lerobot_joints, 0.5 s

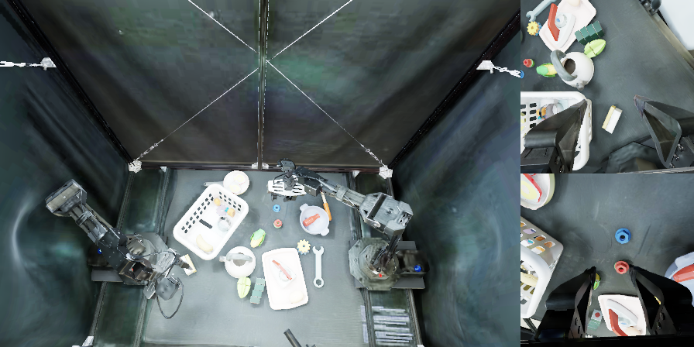R joints -37 13 6 12 60 47, 228 -80 123, -2 25 -97, 4 -97 -25, 43. L joints -40 -42 43 22 59 -12, -99 239 227, -8 -58 -81, -83 48 -27, 61. Camera -228 1 1248, 45 0 -89, 2 -100 1
{"right_j1.pos": -36.6, "right_j2.pos": 13.1, "right_j3.pos": 5.9, "right_j4.pos": 11.5, "right_j5.pos": 59.6, "right_j6.pos": 47.1, "right_grip.pos": 70, "left_j1.pos": -39.8, "left_j2.pos": -42.0, "left_j3.pos": 43.2, "left_j4.pos": 21.8, "left_j5.pos": 59.2, "left_j6.pos": -12.2, "left_grip.pos": 100}

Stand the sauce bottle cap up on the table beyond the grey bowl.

{"right_j1.pos": -45.0, "right_j2.pos": 5.5, "right_j3.pos": 19.2, "right_j4.pos": 17.4, "right_j5.pos": 58.8, "right_j6.pos": 57.3, "right_grip.pos": 72, "left_j1.pos": -39.8, "left_j2.pos": -42.0, "left_j3.pos": 43.2, "left_j4.pos": 21.8, "left_j5.pos": 59.2, "left_j6.pos": -12.2, "left_grip.pos": 100}
